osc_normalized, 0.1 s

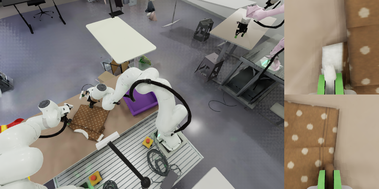R 579 29 23, 35 40 -84, 81 -58 6, 11. L 523 258 21, 6 1 -100, -72 -70 -5, 12. Camera -212 -10 1081, 47 -33 -82, -57 -82 0

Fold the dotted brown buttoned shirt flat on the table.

[-0.001, 0.005, 0.003, 0.000, 0.000, 0.000, 0.99, 0.000, 0.000, 0.000, 0.000, 0.000, 0.000, 0.99]
